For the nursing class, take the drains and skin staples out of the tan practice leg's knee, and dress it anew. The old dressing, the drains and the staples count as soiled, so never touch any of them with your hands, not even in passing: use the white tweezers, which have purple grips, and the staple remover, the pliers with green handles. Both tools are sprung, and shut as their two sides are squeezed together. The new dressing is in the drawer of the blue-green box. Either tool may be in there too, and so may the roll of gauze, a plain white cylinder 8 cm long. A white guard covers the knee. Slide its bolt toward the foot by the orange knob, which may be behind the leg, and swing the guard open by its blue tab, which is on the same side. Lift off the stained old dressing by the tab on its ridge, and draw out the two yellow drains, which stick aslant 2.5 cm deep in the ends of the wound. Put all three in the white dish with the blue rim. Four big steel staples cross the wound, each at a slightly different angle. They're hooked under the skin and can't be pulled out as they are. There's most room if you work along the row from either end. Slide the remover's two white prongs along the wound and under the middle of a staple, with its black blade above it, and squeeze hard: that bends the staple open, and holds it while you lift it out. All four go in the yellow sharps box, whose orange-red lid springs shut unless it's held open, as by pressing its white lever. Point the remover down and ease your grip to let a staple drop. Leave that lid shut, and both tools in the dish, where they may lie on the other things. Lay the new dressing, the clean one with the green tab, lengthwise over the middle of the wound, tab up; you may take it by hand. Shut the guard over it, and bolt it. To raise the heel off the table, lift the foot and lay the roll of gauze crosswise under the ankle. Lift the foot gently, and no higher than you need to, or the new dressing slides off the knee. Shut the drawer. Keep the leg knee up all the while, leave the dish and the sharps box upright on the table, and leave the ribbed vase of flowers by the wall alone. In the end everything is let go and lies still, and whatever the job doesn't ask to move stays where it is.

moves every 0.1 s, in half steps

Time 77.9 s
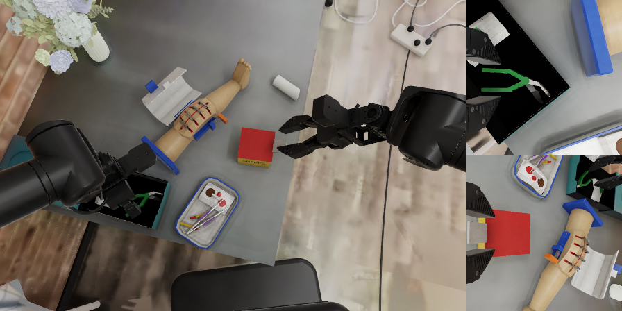C573 R530697320436577509513500599044e630613258 L432716283493600495556500417045e396602239

L499526497
L498528499
L497530501
L497528497
L499518497
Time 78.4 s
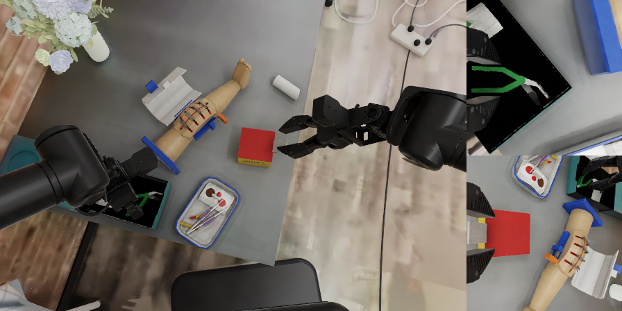C573 R530697320436577509513500599044e630613258 L432723282493600495556500417045e397605241

L498512499
L499508502502500501483
L498504499502500501483
L501502498500500500487
L501500498498500499495
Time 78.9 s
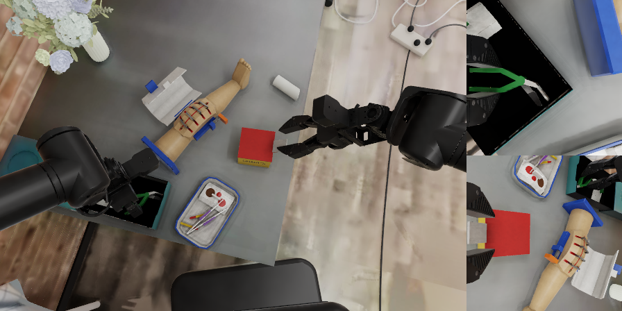C573 R530697320436577509513500599044e630613258 L431724283493600496556501417033e397606241

hold
hold
hold
L498490499500500500506
L498478499
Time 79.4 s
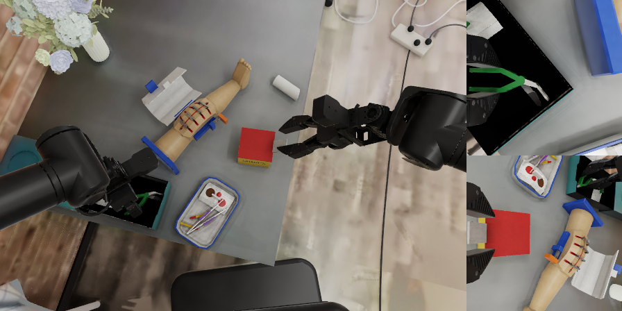C573 R530697320436577509513500599044e630613258 L431723283493600495556500417033e397605241

L497470501
L499468502
L497468501
L500480500
L499480502
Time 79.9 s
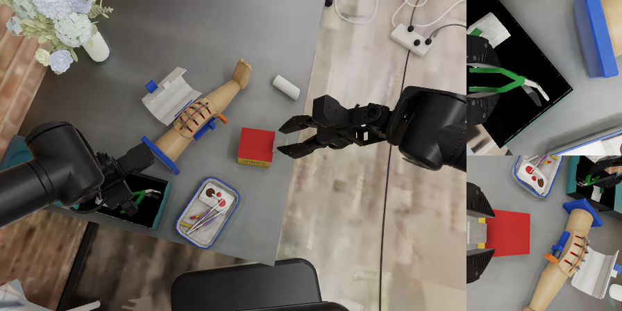C573 R530697320436577509513500599044e630613258 L431716283493600495556500417033e396601238

L498474499
L497468501
L497470501
L497470501
L497480501
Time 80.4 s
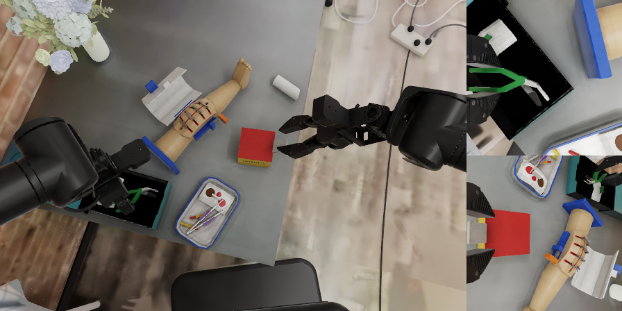C573 R530697320436577509513500599044e630613258 L430710283493600495556500417033e396598236

L495482502
L491478501
L490472503
L490470503
L489470502
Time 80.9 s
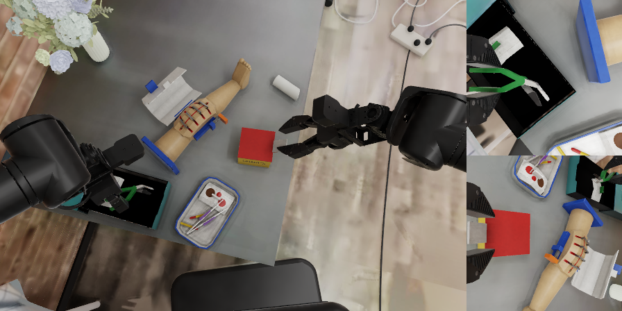C573 R530697320436577509513500599044e630613258 L428704283493600495556500417033e395596234

L490478503
L496490500
hold
hold
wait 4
L492502505500496500500e502500501
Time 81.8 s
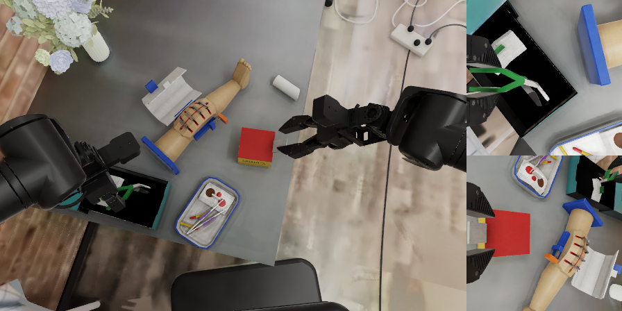C573 R530697320436577509513500599044e630613258 L427702283493600495556500417033e395595232

L466506517498484499500e501500503
L428510530496468499500e501502503
L391512537496458499500e501504503
L365512538497452501500e499504502
L347506535499452504500e500504504
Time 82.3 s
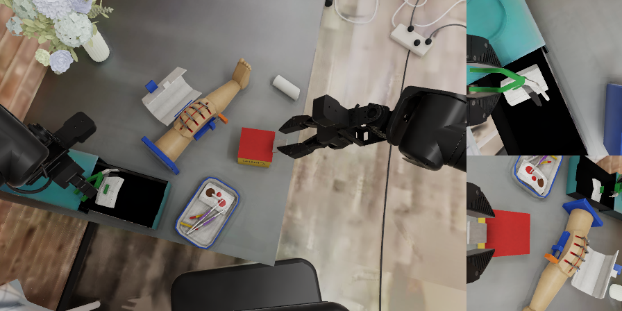C573 R530697320436577509513500599044e630613258 L404704291497599490579497438033e395595232

L349498525500456504500e500502504
L368494513502464507500e499502502
L414494505502478505500e500500500
L466496504503492503500e500498500
L493498502
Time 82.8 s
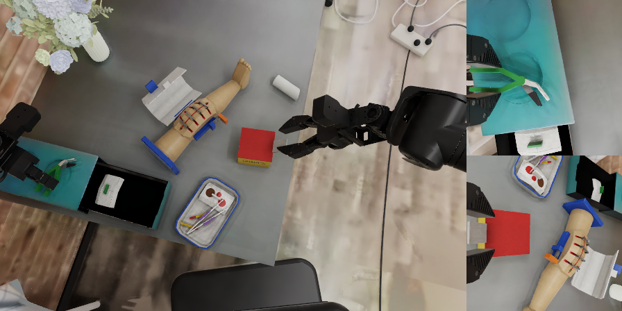C573 R530697320436577509513500599044e630613258 L382703293495599491590500456033e395596232

hold
hold
hold
L500508500
L502516501
L502520501502500501500
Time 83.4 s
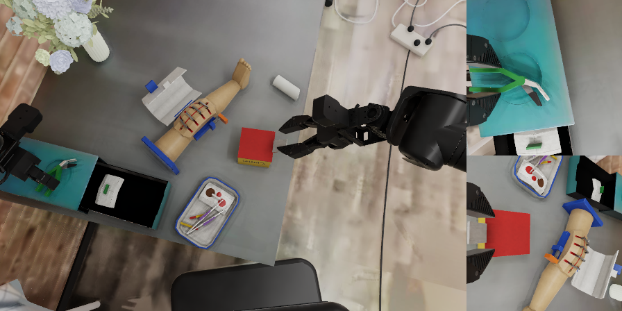C573 R530697320436577509513500599044e630613258 L382705293494599491590501456033e394597233

L503516503e488518491
L504514501e488518493
L504512501
L502506501501500498521
L499504502503500499521
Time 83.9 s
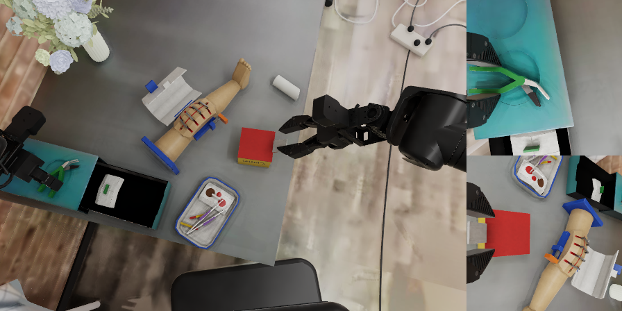C573 R530697320436577509513500599044e630613258 L382708293495600492590501457042e393599232

L499502502502500501516
L501500503500502500506
hold
hold
hold
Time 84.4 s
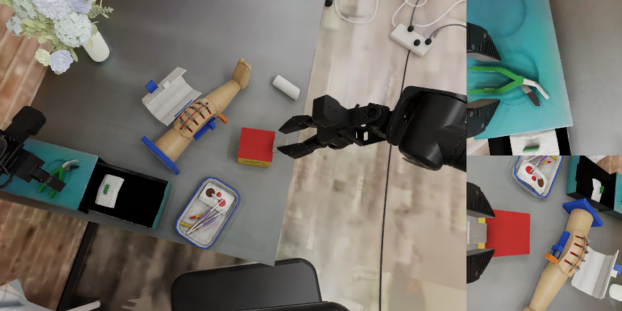C573 R530697320436577509513500599044e630613258 L383708293495600492590501456053e393599232

hold
L498488499
L498476499
L499468502
L500470500
L500480500
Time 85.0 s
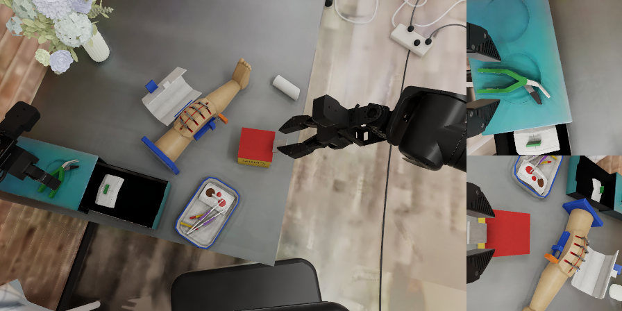C573 R530697320436577509513500599044e630613258 L382702294495600492590501456053e393597231

L501492498
hold
hold
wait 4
L507502509504500495500e496504494
L526506534517502483500e483518483
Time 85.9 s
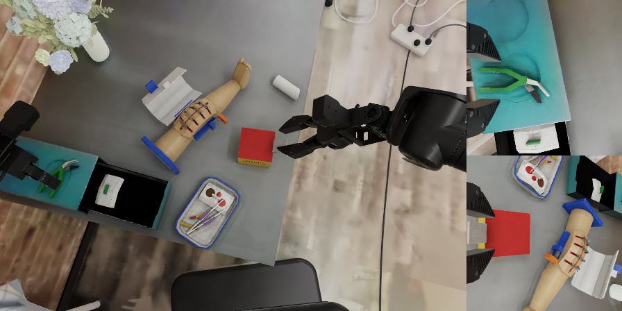C573 R530697320436577509513500599044e630613258 L384702295498600495589500455053e392598229

L549504566531504469500e471536465
L563488593546506458500e463550451
L561462607557506453500e461560440
L542436602562502456500e462566432
L523414590562498462500e470566433
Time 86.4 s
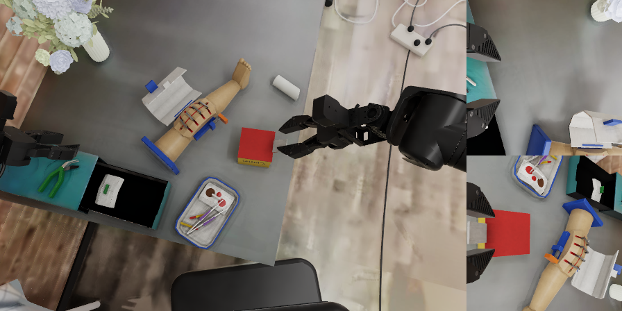C573 R530697320436577509513500599044e630613258 L397694318533586538585490449053e384610216

L503406570555496468500e479560438
L492414548545498477500e486546452
L485444527528498487500e493528469
L492476510513498494500e497512486
L497494503
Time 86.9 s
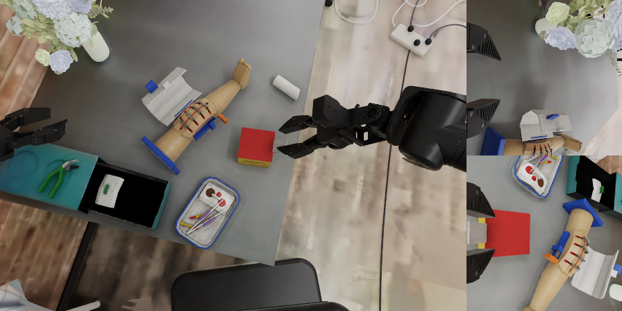C573 R530697320436577509513500599044e630613258 L396679327544567560585492447053e381619207

hold
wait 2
L500502500e501502498
L500512496503500497500e498510493
L500528489507500492500e497522486
L497546480509500488500e498532478
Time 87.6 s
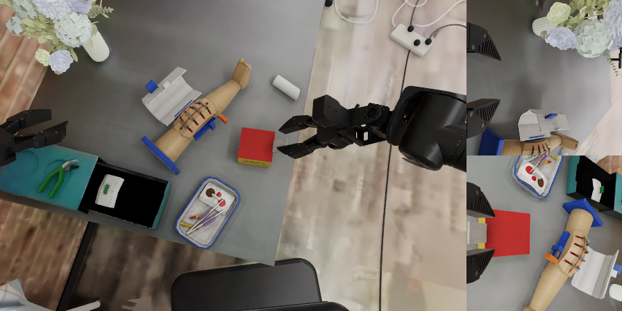C573 R530697320436577509513500599044e630613258 L396682326546562563584491447053e381622204

L493556467511498487500e498538467
L486556458513496488500e499540459
L478558446515496489500e502538451
L474554434517494489500e504534446
L464550422516490491500e506528436
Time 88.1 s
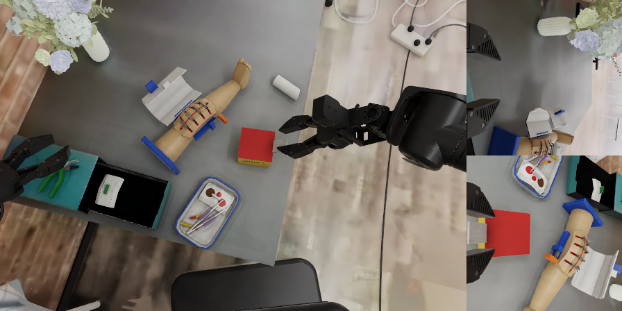C573 R530697320436577509513500599044e630613258 L393693316550548572585491448053e381631194

L459542413517490496500e508520435
L457530411515490499500e509510437
L458522409513490501500e511502440
L462514415512490502500e510496446
L466506427509492504500e510494457
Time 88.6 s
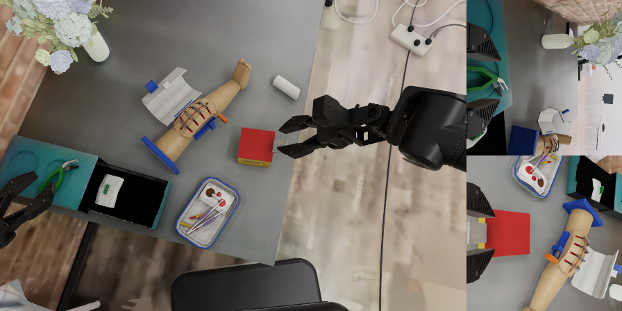C573 R530697320436577509513500599044e630613258 L383699294544536582589497454053e383634179

L473504442507494505500e509492467
L483500466e505494481
L493502484e501498492
hold
hold
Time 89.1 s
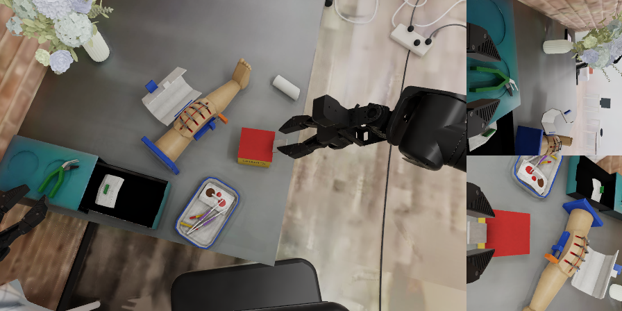C573 R530697320436577509513500599044e630613258 L380699287541534585590500457053e384633175

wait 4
L502510507
L506518513
L509524514
L506522513
L503516510
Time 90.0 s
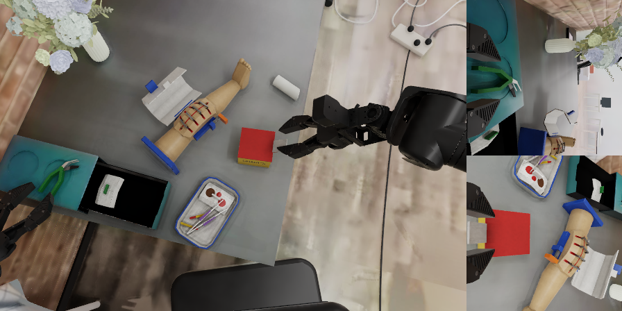C573 R530697320436577509513500599044e630613258 L381703289541534585590500457053e383633179

L505514510
L505514510
L505514508
L502512505
L502510505
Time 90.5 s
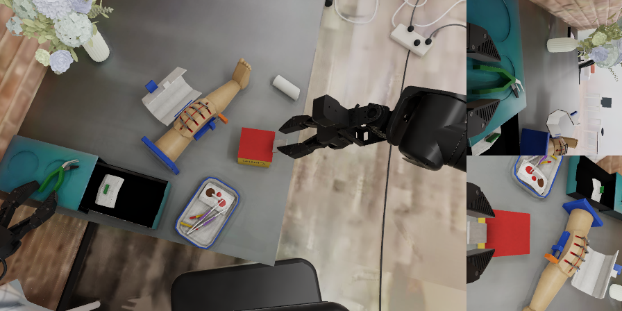C573 R530697320436577509513500599044e630613258 L381706291541534585590500457053e382634183

L502506505500500500479
L501502503500500500479
L499500502500500500483
L499500502500500500493
hold
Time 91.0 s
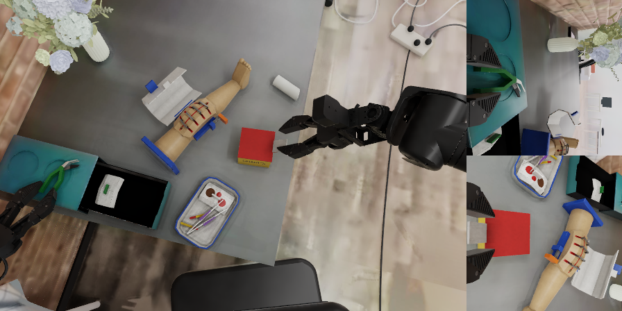C573 R530697320436577509513500599044e630613258 L381706291541534585590500456034e382634184

hold
hold
L501488503
L499476502
L499466502
L501464503
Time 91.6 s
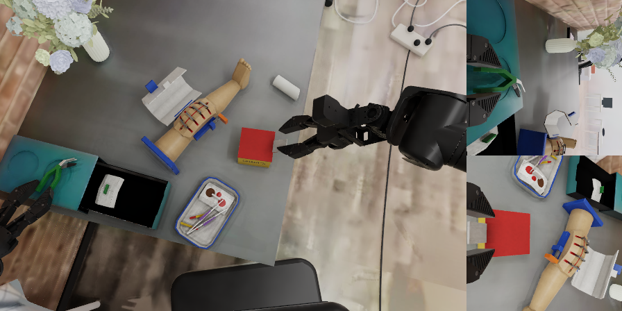C573 R530697320436577509513500599044e630613258 L381702291541535584590500457034e383634180

L504474501
L504486501
hold
hold
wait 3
L497500503498498499500e500500500
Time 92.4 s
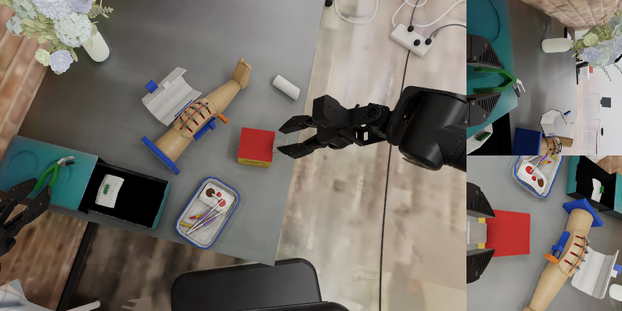C573 R530697320436577509513500599044e630613258 L381700291541535585590500457034e383633178

L490502513497494497500e499500504
L483500528495490492500e498502512
L477500543492486488500e495502518
L473500552489482485500e495502524
L473496558488480482500e494500528
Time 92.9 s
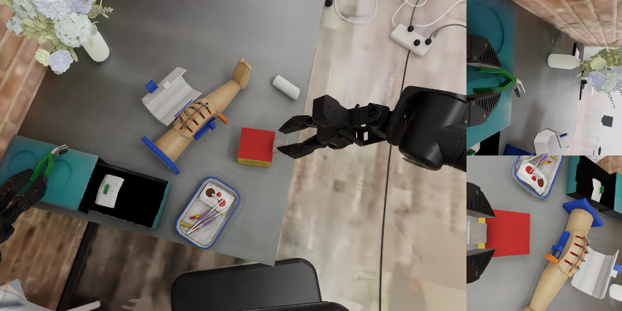C573 R530697320436577509513500599044e630613258 L376702299534538586594487469034e383633181

L480494563485482477500e494500532
L491494563482482474500e493498536
L498492561480484473500e494496536
L514488557479486471500e494494536
L528482554478490468500e496490539
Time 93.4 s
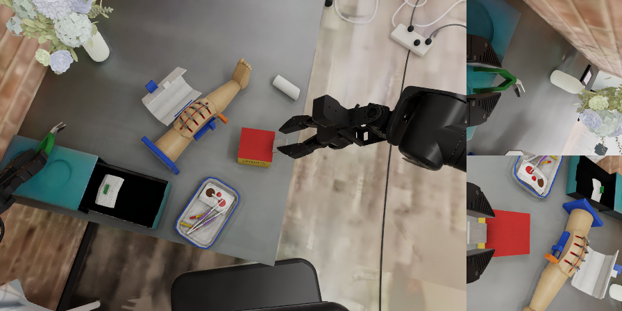C573 R530697320436577509513500599044e630613258 L376701314532546583590459489034e381632189

L546478541476496467500e496486539
L559468536476500467500e496484537
L569462527477502470500e498484533
L578456520479506472500e498484532
L586450510480512473500e499482530
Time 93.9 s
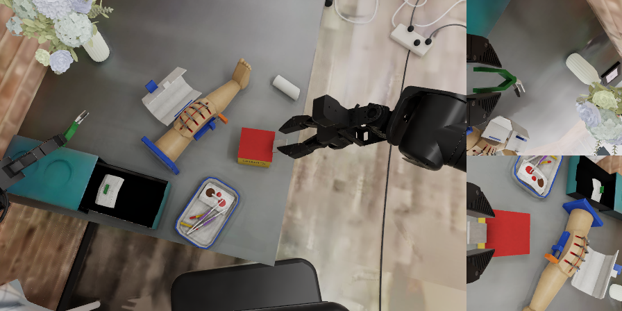C573 R530697320436577509513500599044e630613258 L391695319545552573576435499034e380629197

L586448499480514475500e500482528
L578448494482514480500e500482523
L566446491487514484500e501482520
L556454489491512486500e501484515
L539468489493508491500e500486511
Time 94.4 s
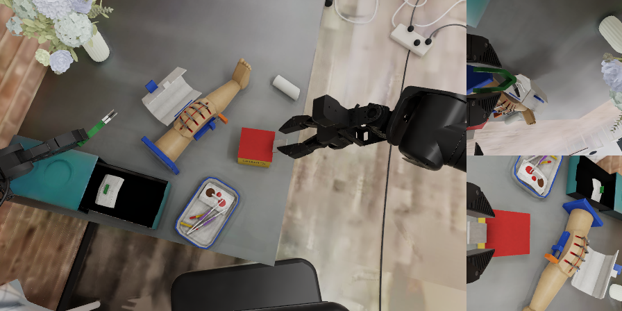C573 R530697320436577509513500599044e630613258 L412682317564552557562422501034e380625203

L522482493495506496500e500490506
L509490499e500494504
L502496501
hold
hold
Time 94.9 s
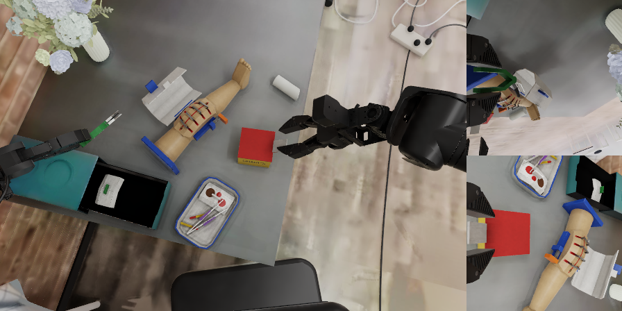C573 R530697320436577509513500599044e630613258 L414680316565552555562421501034e381623205

hold
L506502502496500499500e502496507
L521510506486502497500e504484529
L541522511475504497500e509472559
L560532512465506495500e518464582
L576538510459508495500e527462596
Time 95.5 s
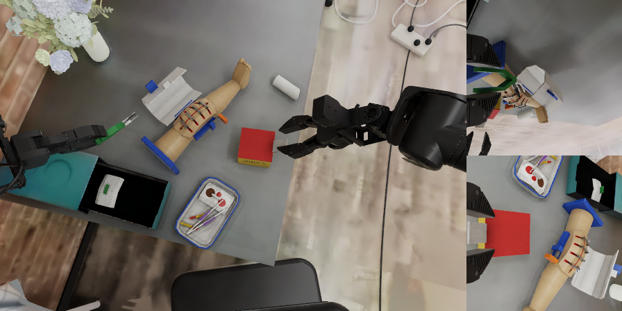C573 R530697320436577509513500599044e630613258 L424683318570558542558420515034e383618216

L584538509458510499500e539466605
L587536508461510500500e545474601
L583530507468510500500e547482589
L568524503474508501500e542490570
L540516501485506501500e528496543
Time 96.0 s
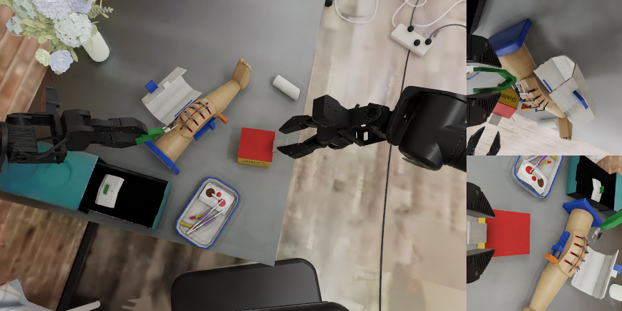C573 R530697320436577509513500599044e630613258 L445689320573565519558425532034e393612238

L511510500493502502500e511500517
L498506499
hold
hold
hold
L500498500e499500497
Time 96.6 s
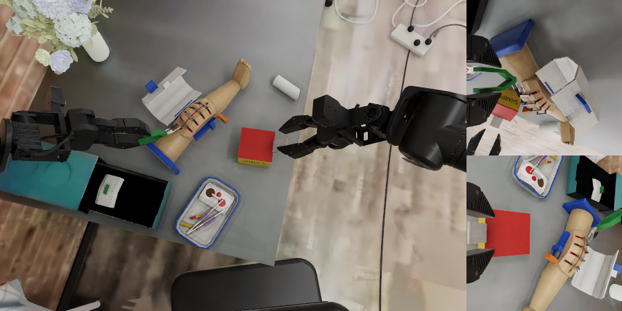C573 R530697320436577509513500599044e630613258 L446690320573566517559426533034e394612239

L500492496501498496500e496498494
L500490494e496498494
L498496495e500498500
hold
hold
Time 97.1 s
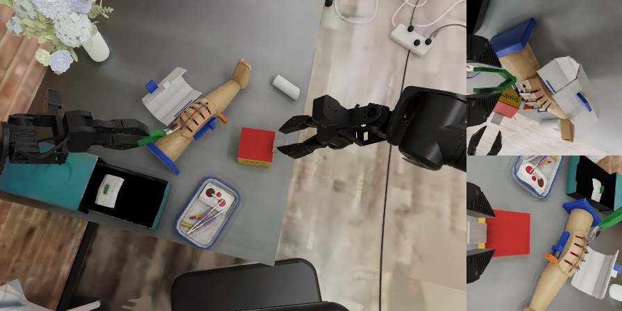C573 R530697320436577509513500599044e630613258 L446689319574565518557425533034e393612238

hold
hold
L505510504498502499500
L506522507
L502520505
L499512504
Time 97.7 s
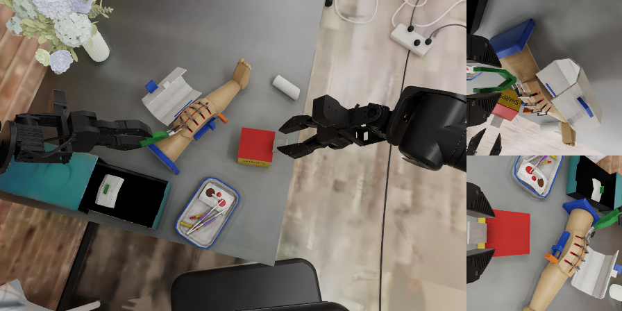C573 R530697320436577509513500599044e630613258 L447692320575565517557425533034e395613241

L502506505
L502506505
L503504503
hold
L501500503
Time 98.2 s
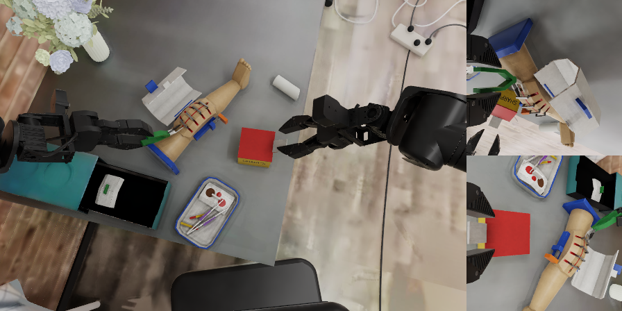C573 R530697320436577509513500599044e630613258 L447693320574565517557425533034e395613241

L505500504
L508500507501500496500
L510498508
L510500508503500497500
L510498508504500495500
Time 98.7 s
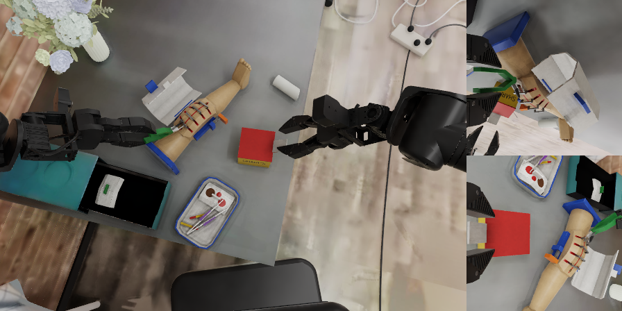C573 R530697320436577509513500599044e630613258 L449692322576562518555423532034e396614242

L511498504504500495500
L507498503
L504496501
L501498503501500498466
L499498502501500498466
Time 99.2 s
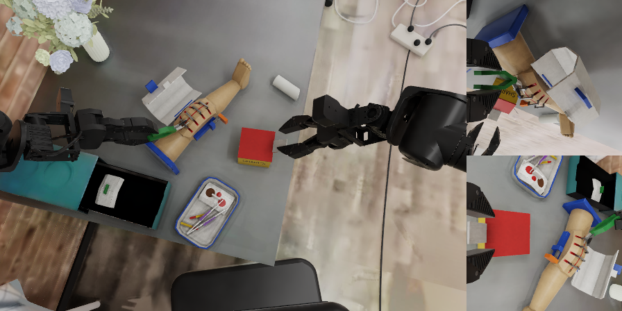C573 R530697320436577509513500599044e630613258 L451692323577561519554422531027e396615242

L500500500500500500474
L500500500500500500481
L500500500500500500481
L498500499500500500481
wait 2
L498496499
L496492499
L493482495
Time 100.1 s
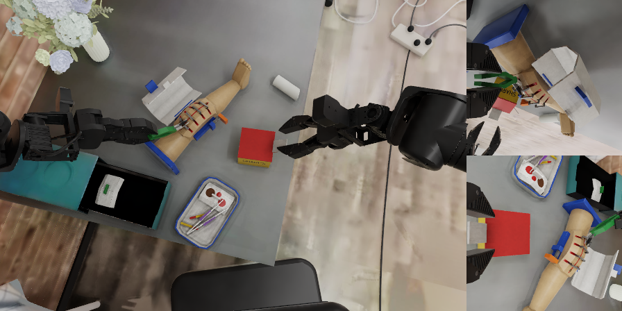C573 R530697320436577509513500599044e630613258 L450691322577561519554422531020e396614242

L492474493
L492470493
L492470493
L495482496
L499494497
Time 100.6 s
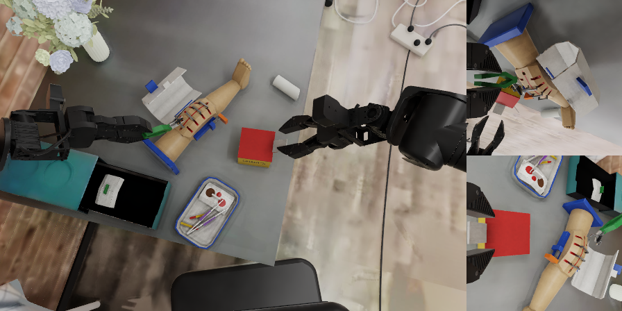C573 R530697320436577509513500599044e630613258 L449685321577560519554421530020e394612239

hold
hold
hold
hold
R500510500500500500460
R501518498500500500460
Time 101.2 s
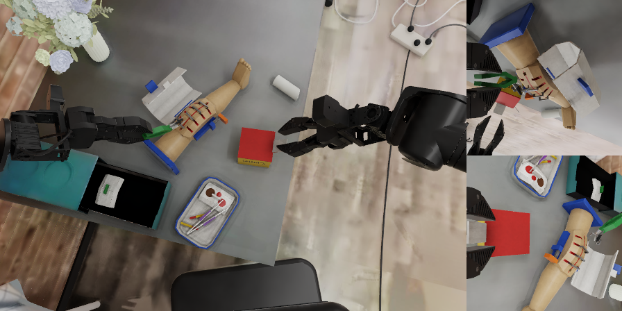C573 R530697320436576509513499599036e630613258 L449685321577560519554421531020e394612239

R501524496498500499466
R503526497498502499485
R502524501
R501524498
R503522497
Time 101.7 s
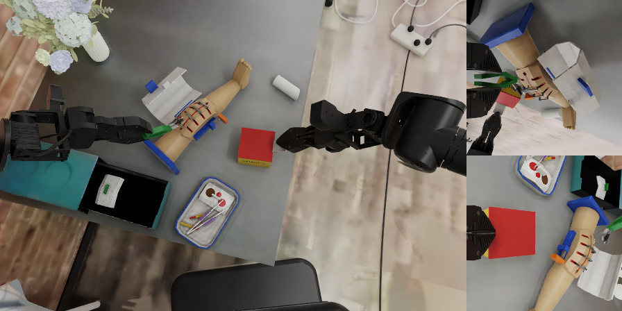C573 R530702320436576509514500599000e629614259 L449685321577560519554421531020e394612239

R508520497
R511520498
R511520498
R510516497
R508516497
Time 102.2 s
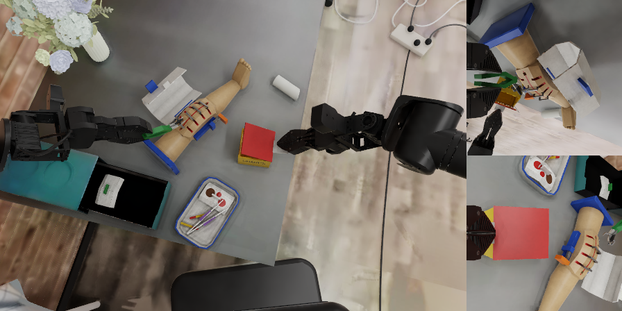C573 R531705320436576509514500599000e629616259 L449685321577560519554421531020e394612239

R505516498
R505518498
R505516498
R505516498
R503514497
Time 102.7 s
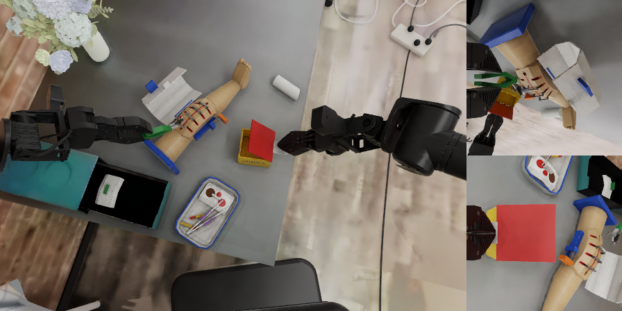C573 R532708320436576509514500599000e629617259 L449685321577560519554421531020e394612239

R503512497
R503512497
R501512498
R501512498
R501510498
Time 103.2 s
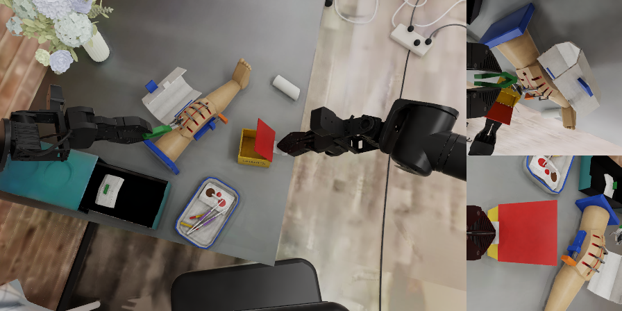C573 R532709320436576509514500599000e629617260 L449685321577560519554421531020e394612239

R501510498
R501510498
R501510498
R501510498
R501510498
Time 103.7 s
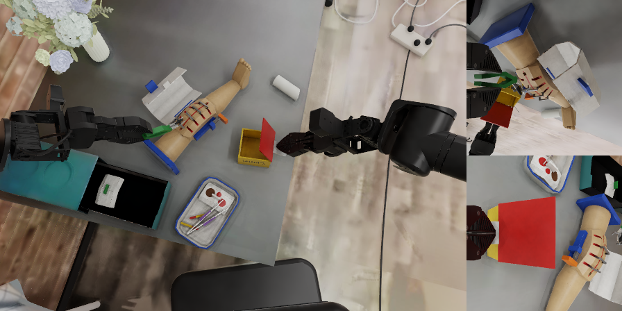C573 R532710320436576509514500599000e628617260 L449685321577560519554421531020e394612239

R501510498
R501510498
R499510497
R501508498
R501506498
